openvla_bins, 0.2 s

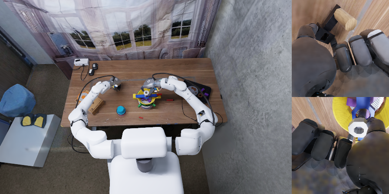R 8 -34 1293, 0 45 89, 73 60 -31, 39, tips -53 -144 231, -52 -196 233, -17 -148 130, 6 -146 128, 25 -145 122. L -262 -82 1497, -29 35 89, 30 -85 43, 32, tips -79 145 219, -81 188 220, -37 148 124, -17 150 123, 3 155 118. Camera 1335, -1 -46 -89

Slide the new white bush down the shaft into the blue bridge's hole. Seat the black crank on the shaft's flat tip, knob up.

128 128 128 128 128 128 0 128 128 128 128 128 128 128 128 128 128 128 128 128 128 128 128 128 128 128 128 128 0 128 128 128 128 128 128 128 128 128 128 128 128 128 128 128
